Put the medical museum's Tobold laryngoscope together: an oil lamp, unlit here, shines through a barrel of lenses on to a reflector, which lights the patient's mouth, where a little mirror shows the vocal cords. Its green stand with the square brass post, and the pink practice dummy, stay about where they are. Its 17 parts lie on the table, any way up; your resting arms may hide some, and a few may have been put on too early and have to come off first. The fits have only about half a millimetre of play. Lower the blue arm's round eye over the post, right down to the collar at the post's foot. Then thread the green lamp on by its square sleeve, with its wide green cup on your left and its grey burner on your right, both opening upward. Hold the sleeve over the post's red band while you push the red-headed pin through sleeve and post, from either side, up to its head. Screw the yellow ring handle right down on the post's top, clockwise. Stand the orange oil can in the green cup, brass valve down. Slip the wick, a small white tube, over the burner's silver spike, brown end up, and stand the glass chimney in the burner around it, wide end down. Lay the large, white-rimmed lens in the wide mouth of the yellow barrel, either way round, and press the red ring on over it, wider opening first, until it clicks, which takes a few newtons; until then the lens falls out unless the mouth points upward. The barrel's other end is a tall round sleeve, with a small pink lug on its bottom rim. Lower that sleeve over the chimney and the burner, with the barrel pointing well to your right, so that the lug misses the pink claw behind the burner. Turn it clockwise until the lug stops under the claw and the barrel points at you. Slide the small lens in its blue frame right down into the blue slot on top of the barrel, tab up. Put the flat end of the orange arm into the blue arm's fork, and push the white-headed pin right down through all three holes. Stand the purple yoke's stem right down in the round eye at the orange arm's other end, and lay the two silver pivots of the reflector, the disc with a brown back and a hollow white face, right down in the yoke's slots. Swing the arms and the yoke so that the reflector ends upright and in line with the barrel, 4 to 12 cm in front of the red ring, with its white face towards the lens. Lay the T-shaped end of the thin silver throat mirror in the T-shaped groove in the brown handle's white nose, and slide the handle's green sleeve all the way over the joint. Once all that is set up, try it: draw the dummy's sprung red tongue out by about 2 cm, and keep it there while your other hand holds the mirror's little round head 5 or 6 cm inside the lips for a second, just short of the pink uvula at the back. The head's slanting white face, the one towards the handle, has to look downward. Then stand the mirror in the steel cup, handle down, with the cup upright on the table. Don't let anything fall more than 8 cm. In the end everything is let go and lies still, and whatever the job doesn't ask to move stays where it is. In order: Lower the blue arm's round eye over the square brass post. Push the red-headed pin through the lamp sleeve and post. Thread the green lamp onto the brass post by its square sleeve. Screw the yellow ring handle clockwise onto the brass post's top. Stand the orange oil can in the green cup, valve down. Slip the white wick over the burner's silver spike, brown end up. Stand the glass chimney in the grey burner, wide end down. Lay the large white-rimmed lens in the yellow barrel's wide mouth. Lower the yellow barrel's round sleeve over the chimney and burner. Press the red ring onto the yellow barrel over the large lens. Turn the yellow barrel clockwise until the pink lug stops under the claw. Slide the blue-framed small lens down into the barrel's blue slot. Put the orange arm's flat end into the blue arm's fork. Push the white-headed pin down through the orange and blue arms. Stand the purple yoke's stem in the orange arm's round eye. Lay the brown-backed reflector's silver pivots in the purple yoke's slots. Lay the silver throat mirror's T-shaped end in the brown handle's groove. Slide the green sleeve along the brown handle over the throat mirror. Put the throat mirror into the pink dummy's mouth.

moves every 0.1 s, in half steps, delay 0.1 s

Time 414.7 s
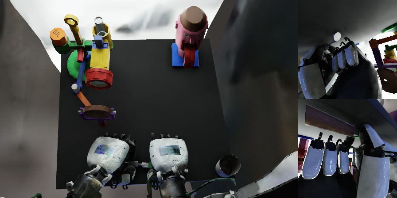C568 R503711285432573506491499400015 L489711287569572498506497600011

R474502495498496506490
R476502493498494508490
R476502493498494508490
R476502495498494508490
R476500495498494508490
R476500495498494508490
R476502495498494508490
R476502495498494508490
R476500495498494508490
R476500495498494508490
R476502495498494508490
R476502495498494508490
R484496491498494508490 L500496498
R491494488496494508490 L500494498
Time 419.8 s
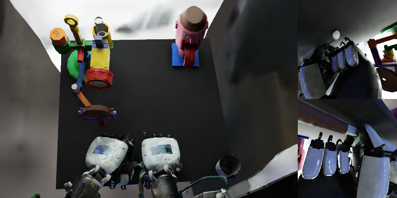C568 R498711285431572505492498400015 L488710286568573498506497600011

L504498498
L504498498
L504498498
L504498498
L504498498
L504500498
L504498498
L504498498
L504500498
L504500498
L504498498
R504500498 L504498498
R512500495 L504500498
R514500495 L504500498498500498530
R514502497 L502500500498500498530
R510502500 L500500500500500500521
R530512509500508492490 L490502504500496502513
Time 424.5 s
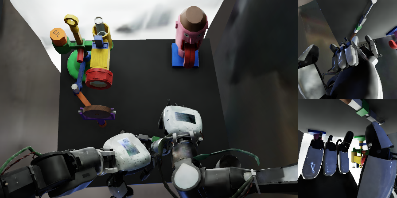C568 R507697304423561517474494404035 L493690271534575443566524571030

R562444547507514520500 L504500510501504514500
R550462536505512512500 L504500506500502508500
R550464536504512510500 L504500506500500508500
R550460540505512516500 L504502506501500512500
R556452547507514520500 L506500506501502514500
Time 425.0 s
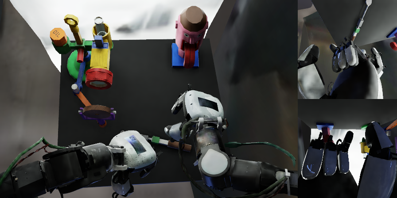C568 R515688311418551524468493405035 L493691273525579444565530570030

R548466536505512512500 L506500504500502508500
R554474538507514516500 L510502504503498516500
R558476541507516526500 L510504504505496528500
R551486530505510514500 L510502504507502522500
R563494531505514514500 L516502503511502522500
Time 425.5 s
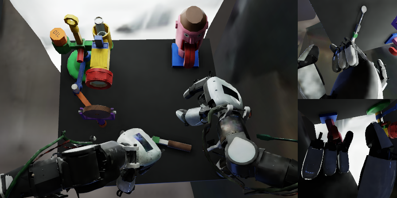C568 R524680320411532533461489408035 L493691274513583446556539573030

R566494535505516528500 L516504509515496527500
R572502535505516528500 L517506517521496531500
R576508537507518524500 L523508521523496529500
R568510535507518522500 L527510527527496527500
R559514531505514522500 L530510535529496525500
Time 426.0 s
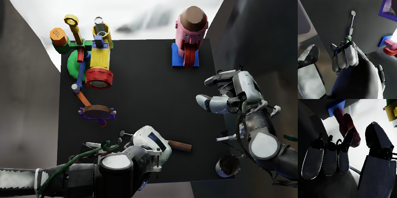C568 R538679328412506548452480415035 L496692279496592461542537583030

R558512533505514524500 L536512538529496521500
R562512535505516524500 L538516544531496519500
R558514533505516526500 L538518548531496519500
R553514532505514526500 L538520548531496519500
R531514519503506512500 L527516527519500511500
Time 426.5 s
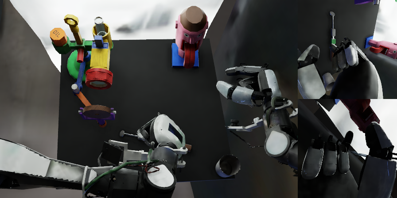C568 R551679336422482560446470421035 L501694291483597484531521593030

R510512506 L525516521514500509500
L519516527519498511500
L517516531519498511500
L515512517510500508500
L508516510506500506500
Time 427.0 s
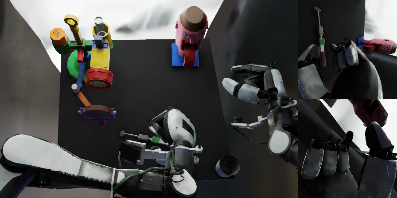C568 R555681339425477562445469423035 L506697299474597502527506596030

L502520508504500504500
L496522506502498504500
L496520506502498504500
L498518506504500504500
L498518506
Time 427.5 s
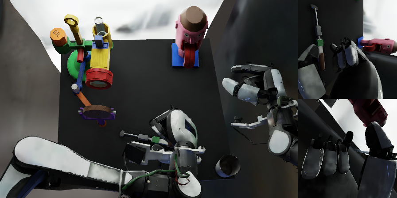C568 R555681339425477562445469422035 L507700302471595507526501596030

L496520506502500502500
L496514506
L496508502
L498504500
L498504500
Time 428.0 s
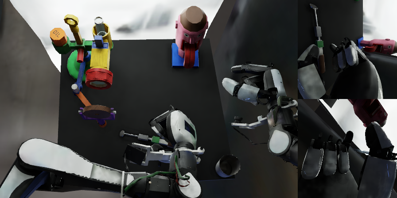C568 R555681339425477562445469422035 L507703302470595508526500597030

L498504500
L498504500
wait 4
L496514502502498502496
L494526504502496502500
L494530502502496502500
L498522500
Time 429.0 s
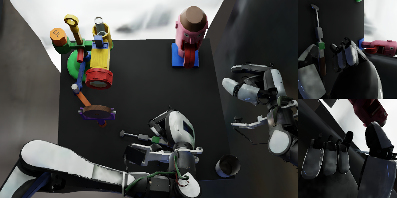C568 R555681339425477562445469422035 L506706303469595509524499597031

L500516500
L500514502
L498514502
L498512500
L498512500
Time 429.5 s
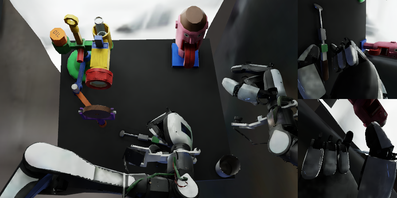C568 R555681339425477562445469422035 L505710303469595509524499597031

L498512500
L500506500500498498470
L500504500500498498470
L500502500500500500483
L500502500500500500488
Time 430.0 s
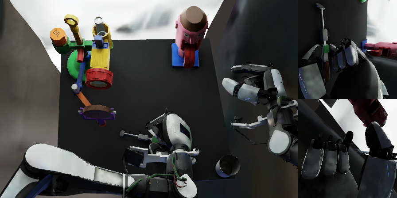C568 R555681339425477562445469422035 L505712303469595509523498597016

L500502500500500500488
L500502500500500500488
hold
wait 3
R487512513500494500494 L500480498
R473524523498486500494 L500460498
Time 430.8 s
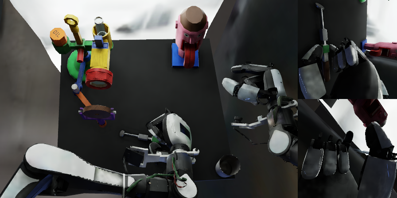C568 R555681339425477562446469422035 L505712304469595509523498597016

R463532528496480500500 L511440512500510500490
R459532528496480500500 L519426527504520498490
R459538526498482496500 L522432537508530494490
R459544522502484494500 L520444539510534494490
R455546520502484494500 L514452537510536496490
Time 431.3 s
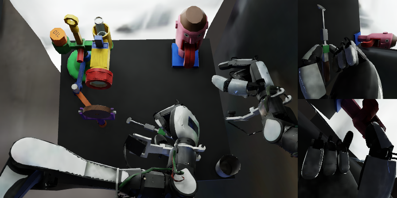C568 R548688345416480551456469416035 L510699307473595515539497592016

R455546520502484494500 L512454534508536498490
R455532518502488496500 L513452531510536498490
R457518516502492498500 L515454529512534495490
R459508514 L515458523510534496490
R459506516500496500500 L513462521510536496490
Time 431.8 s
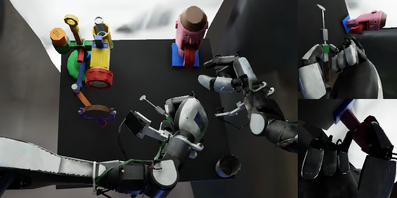C568 R540696350411483543463472412035 L516690313482594528566490575016

R472502511 L513466519510536496490
R486498505 L509470520508536498490
R496498502 L505478518506536498490
L501482518504534498490
L493490516502534498490
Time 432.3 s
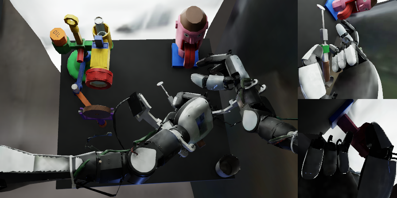C568 R536696351411483541464472411035 L521685315496593536586485548016

L491494516500536498490
L481492521500536502490
L479490521500534504490
L489476527500534502490
L501466530502536502490
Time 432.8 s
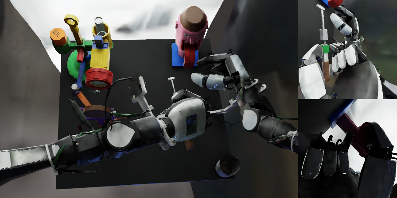C568 R536696351411483542464472411035 L521684316508594532597485518016

L510460542510538508490
L518466539506534510490
L517476527506522508490
L517488521503522512490
L513498523497526518490
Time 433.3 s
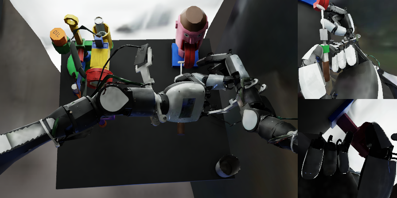C568 R536696351411483542464472411035 L521679324510594533599491495016

L515496517499520512490
L513492521502506504490
L511494520
L511496516502504500490
L511496516
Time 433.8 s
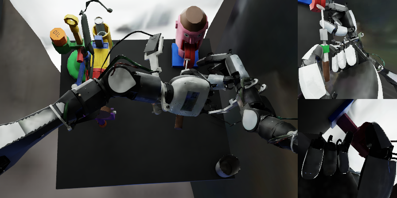C568 R536696351411483542464472411035 L523680328505595530599499484016

L507494518
L507494518500502500490
L509494516
L508492510
L508492504
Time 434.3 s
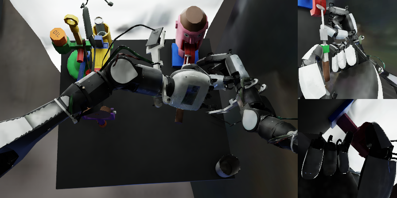C568 R536696351411483542464472411035 L524680331505595529598500482016

L506492500
L504492502
L504492502
L504492502
L502494502
hold
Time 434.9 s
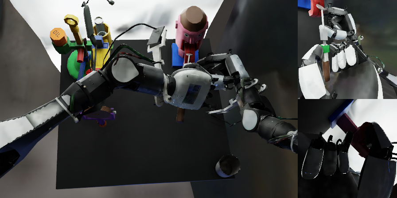C568 R536696351411483542464472411035 L524679332506595530598500482016

hold
hold
R488498507502502500500
R480494511
R474492511502502502500
R478492509
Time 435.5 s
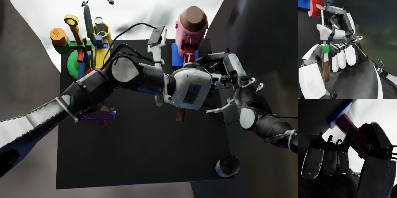C568 R534696352411483542463473411035 L524679332506595530598500482016

R486496507500502502500
R488496507
R486498507
R484498507
R484498505
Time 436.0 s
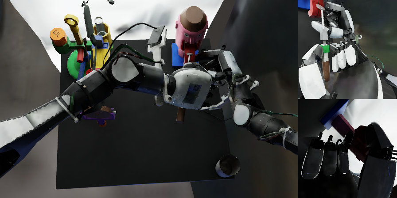C568 R531695354411483543462473411035 L524679332506595530598500482016

R490498502500500500466
R494498502500500500466
R498498502500500502481
R500498500500500502491
R500500500500500500491
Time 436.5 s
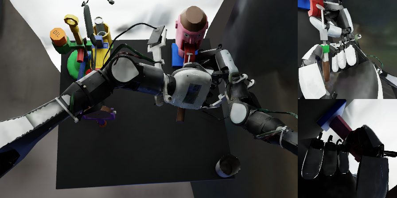C568 R529695355411483543462473411012 L524679332506595530598500482016

R500500500500502500491
hold
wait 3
R502500492
R503500484
R501500486
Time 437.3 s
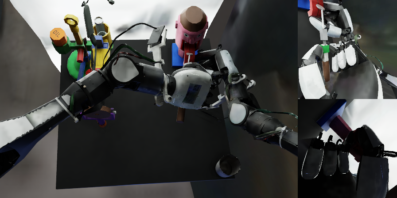C568 R529695354412483543462473412012 L524679332506595530598500482016

R501500488
R501500486
R501500486
R501500484
R501500484
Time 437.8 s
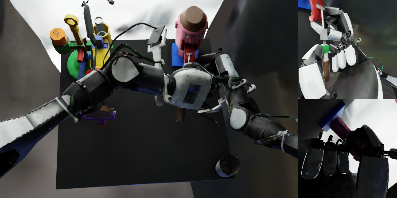C568 R529695352412483543462473412012 L524679332506595530598500482016

R503500486
R504500492
R502500496
hold
hold
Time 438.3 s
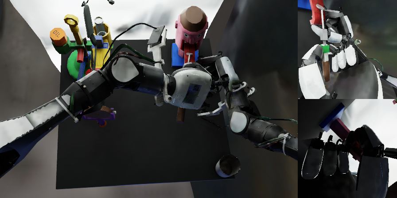C568 R529695349412483543462473411012 L524679332506595530598500482016

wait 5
L500502510502500500490
L501504520504502500490
L501506524
L501508526502500500490
L503506526
L505508524
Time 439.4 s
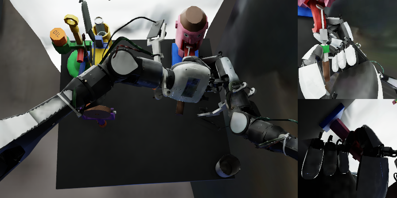C568 R529695349411483543462473411012 L524679337507594533598500481016

L507504528
L507500530
L507500532
L509498530
L509500520
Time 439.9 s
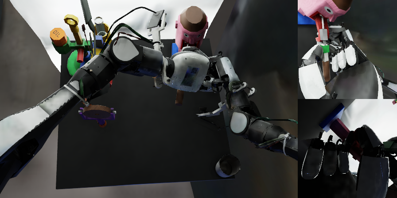C568 R529695349411483543462473411012 L524680345506594533598500481016

L509502516
L509504514
L507504514
L505504512
L504506510
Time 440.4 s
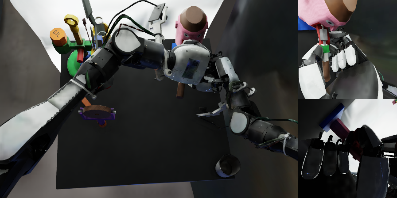C568 R529695349411483543462473411012 L525680349506594533598500481016

L505506512
L505506512
L504504506
L506504500
L504504496
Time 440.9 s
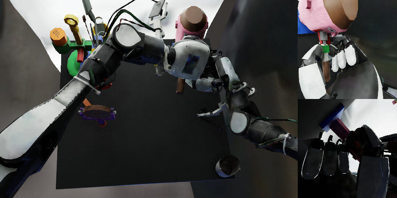C568 R529695349411483543462473411012 L525681352506594533598500481016

L502502498
hold
hold
hold
hold
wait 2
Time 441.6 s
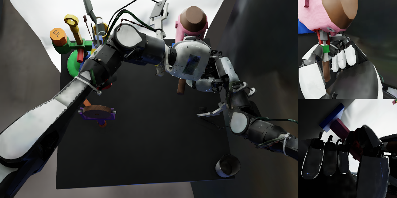C568 R529695349411483543462473411012 L526681352506594533598500481016

hold
hold
hold
hold
hold
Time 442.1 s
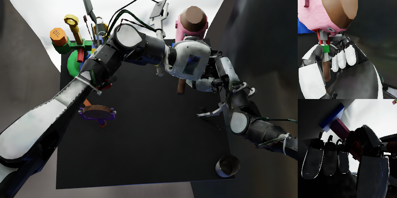C568 R529695349411483543462473411012 L526681352506594533598500481016

hold
hold
hold
hold
L499498486
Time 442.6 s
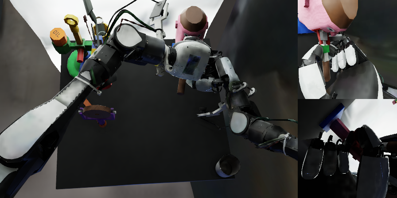C568 R529695349411483543462473411012 L526681352506594533598500481016

L497496470
L494496454
L486500451
R498500508 L481498445
R499498514500498500491 L479496441
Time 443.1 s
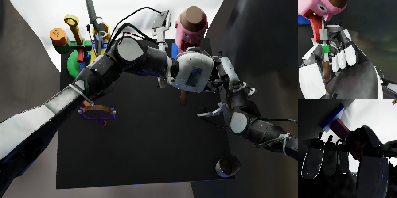C568 R529695349411483543462473411012 L527680342507594532598500480016

R495498518 L481490435
R495500520 L483484431
R495500514 L486486455
R495500512 L498480458512506493490
R495498516 L512476449517512487490
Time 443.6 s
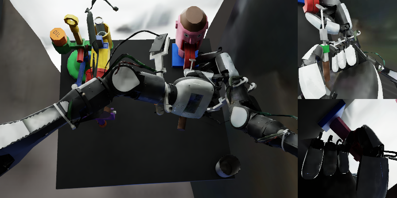C568 R529695352411483543462473411012 L525679327507595532598500479016

R495498512500500502521 L516478447519514483490
R494500506500500502521 L520482451521518483490
R494500502500500502514 L518486461523516483490
R492500498500498500510 L514484465523516483490
R511504487500496498507 L513490469521516485490
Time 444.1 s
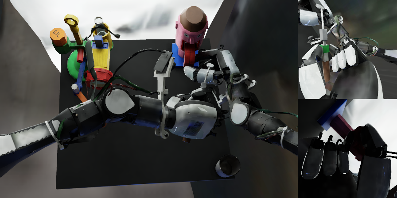C568 R530695355412482544462473412020 L531672316528582551592492462016

R535508476502498498506 L513492471523518485490
R563508475502502494505 L519496471523518487490
R577504478500506492505 L523498467521516487490
R558498489502504494505 L517500475514510491490
R558490495502508492500 L519500475510508492490
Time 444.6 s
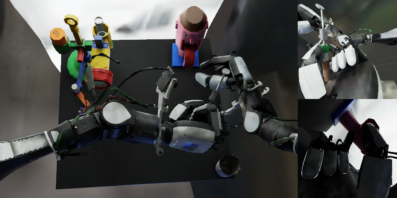C568 R538696351412483545461472413023 L535670311544565562585492448016

R564484497502512490500 L525494473518510489490
R562482495500512494500 L525494471516510489490
R572478497502514492500 L529498467516510489490
R576474497502514490500 L530496465519510487490
R568476495502512492500 L528498465516510489490
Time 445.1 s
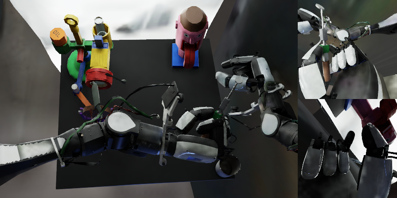C568 R554693350417488554450475417023 L541668305555548568580494440016

R568474493502514492500 L529500467514510489490
R572472491502514490500 L531498469517510487490
R564474491502512492500 L531500471516510489490
R568470489502514490500 L533502468515512487490
R569468487502514490500 L533500470519512485490
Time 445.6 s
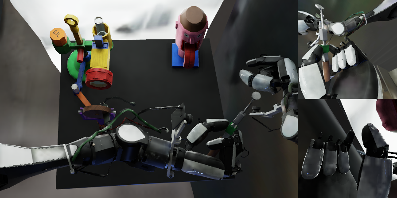C568 R570687348423493563440478423023 L548666297566530569573497432016

R561468487502514492500 L531502473513510487490
R559468487502512492500 L529502473512508489490
R549470488502510494500 L525500475512508489490
R542476488502508492500 L521500479510508492490
R534480490502508494500 L517502483508506492490
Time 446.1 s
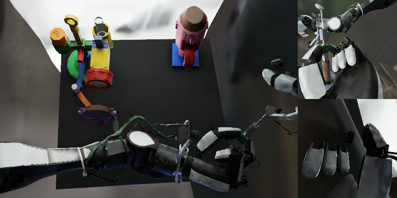C568 R583681345429496571431483430023 L554666292573513567568499427016

R526484493500506496500 L513500485508504494490
R516490495 L510502490504504496490
R508494498 L510506490504504496490
L508510492506502496490
R496504498 L508514492504502496490
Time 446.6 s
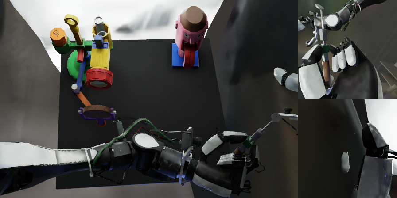C568 R589677344432498574428485433023 L556667290575505566566501425016

R496504498 L510514490504504496490
R496504498 L510512490504504496490
R496502500 L508510492
R496502500 L504504494
L502500496
